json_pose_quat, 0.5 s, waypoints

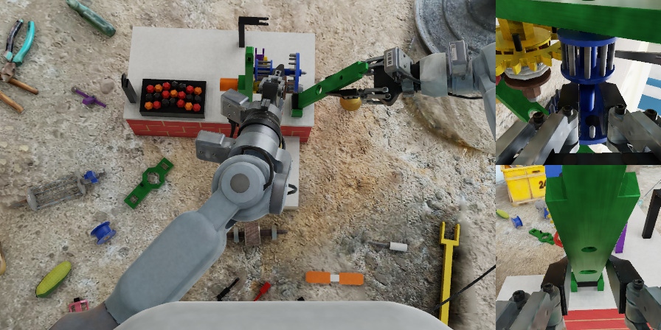R 517 -148 231, 5 94 -34, 100 -5 0, 30. L 524 -49 282, 84 -23 -50, 51 -2 86, 13. Camera 104 12 1201, 26 0 -97, -1 -100 0
{"right": {"position": [0.517, -0.148, 0.231], "rotation": [0.398, -0.593, -0.562, -0.418], "gripper": 0.030}, "left": {"position": [0.524, -0.049, 0.282], "rotation": [0.414, 0.657, 0.564, 0.281], "gripper": 0.013}}

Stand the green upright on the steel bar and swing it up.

{"right": {"position": [0.518, -0.137, 0.235], "rotation": [0.369, -0.611, -0.582, -0.389], "gripper": 0.000}, "left": {"position": [0.526, -0.046, 0.282], "rotation": [0.410, 0.649, 0.573, 0.287], "gripper": 0.000}}
